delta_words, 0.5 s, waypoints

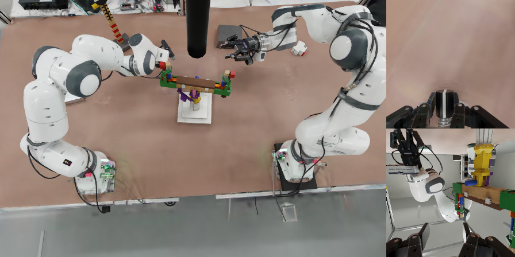R 146 870 645, -92 -15 -36, 36 2 -93, 54. L -153 1130 709, 30 94 16, 50 -2 -86, 28. Camera 1164, 0 96 29, 100 0 0

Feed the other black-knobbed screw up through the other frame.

R right 0 tipaway 0 open 1 L right 2 up 47 near 46 tipnear 21 ccw 19 tipright 2 close 28
